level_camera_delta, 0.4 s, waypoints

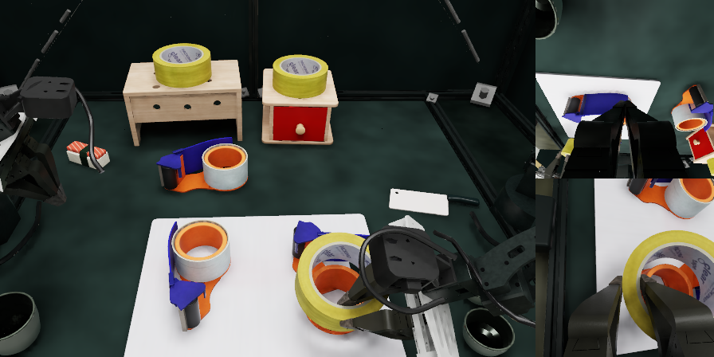R 100 416 278, -74 66 16, -3 -27 96, 18. L -262 369 412, 44 90 8, -15 -1 99, 0. Camera 510, 1 63 77, 100 -2 0

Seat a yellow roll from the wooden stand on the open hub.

R504506500500499500482 L500500500501500500500
